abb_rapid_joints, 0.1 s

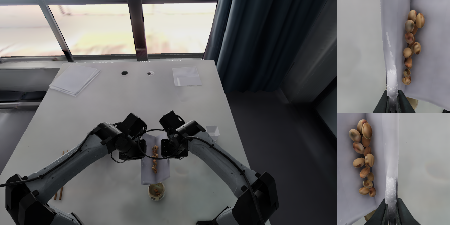R joints 34 88 80 -65 -7 33, 259 -76 171, 16 26 -95, 6 -96 -26, 8. L joints -40 92 84 -64 6 -40, 258 39 174, 16 -27 -95, -5 -96 27, 8. Camera -71 -62 857, 63 -2 -78, -4 -100 0
T_ROB_R: MoveAbsJ [34.3,88.0,79.6,-65.4,-7.4,33.4], vmax, fine, tool0;
T_ROB_R: g_MoveTo 8.2;
T_ROB_L: MoveAbsJ [-40.3,91.9,83.8,-64.4,5.7,-39.8], vmax, fine, tool0;
T_ROB_L: g_MoveTo 8.1;

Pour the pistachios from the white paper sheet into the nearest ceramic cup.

T_ROB_R: MoveAbsJ [35.3,83.4,78.1,-64.2,-6.5,34.6], vmax, fine, tool0;
T_ROB_R: g_MoveTo 0.0;
T_ROB_L: MoveAbsJ [-41.1,87.5,81.5,-63.0,4.7,-40.4], vmax, fine, tool0;
T_ROB_L: g_MoveTo 0.0;
